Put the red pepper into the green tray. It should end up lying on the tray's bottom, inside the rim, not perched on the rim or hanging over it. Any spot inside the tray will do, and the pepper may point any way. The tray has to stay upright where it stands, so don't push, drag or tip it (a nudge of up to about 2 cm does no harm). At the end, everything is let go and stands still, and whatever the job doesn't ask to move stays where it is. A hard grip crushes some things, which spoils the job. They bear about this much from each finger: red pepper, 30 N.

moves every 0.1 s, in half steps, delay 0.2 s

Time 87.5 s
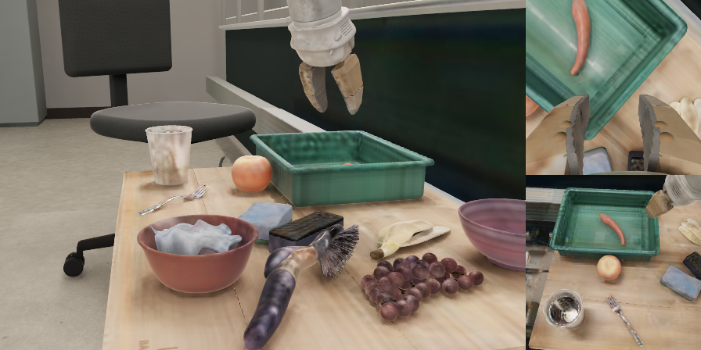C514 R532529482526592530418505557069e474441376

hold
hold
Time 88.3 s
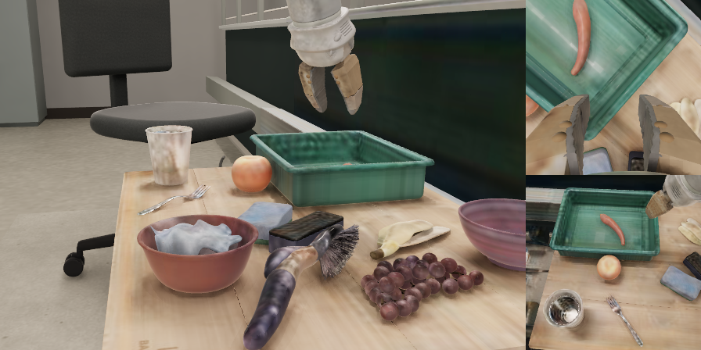C514 R532529482526592530418504557069e474441376

hold
hold
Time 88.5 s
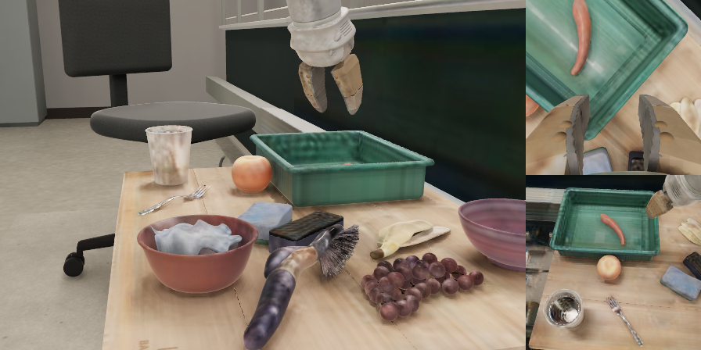C514 R532529482526592530418504557069e474441376

done
